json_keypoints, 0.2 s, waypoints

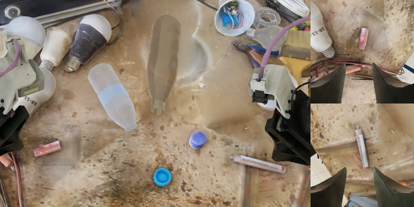R 250 -285 103, 18 43 -89, 89 -45 -3, 42. L 277 163 97, 30 -57 -76, -85 -52 5, 42. Camera -12 8 703, 49 -12 -86, -6 -99 10
{"right": {"points": [228.5, -336.3, 209.2, 222.6, -271.1, 103.9, 278.2, -299.2, 101.9]}, "left": {"points": [240.6, 231.1, 189.0, 250.3, 146.7, 98.8, 303.4, 178.8, 95.9]}}

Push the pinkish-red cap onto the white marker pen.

{"right": {"points": [234.1, -340.5, 189.3, 223.1, -274.0, 85.2, 281.9, -294.5, 84.6]}, "left": {"points": [246.4, 222.3, 169.6, 248.6, 132.9, 83.8, 305.4, 157.3, 82.1]}}
